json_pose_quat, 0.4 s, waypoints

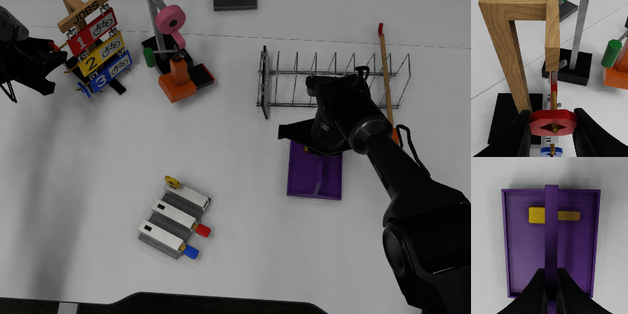R 398 -182 107, 11 -1 -99, -4 -100 1, 8. L 507 300 205, 65 -52 -55, -62 -78 -1, 30. Camera 4 -54 954, 40 3 -92, 7 -100 0
{"right": {"position": [0.398, -0.182, 0.107], "rotation": [0.004, 0.998, -0.018, 0.055], "gripper": 0.008}, "left": {"position": [0.507, 0.300, 0.205], "rotation": [0.152, 0.831, -0.294, 0.448], "gripper": 0.030}}

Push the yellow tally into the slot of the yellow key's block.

{"right": {"position": [0.398, -0.186, 0.109], "rotation": [-0.014, 0.985, 0.160, 0.060], "gripper": 0.000}, "left": {"gripper": 0.000}}
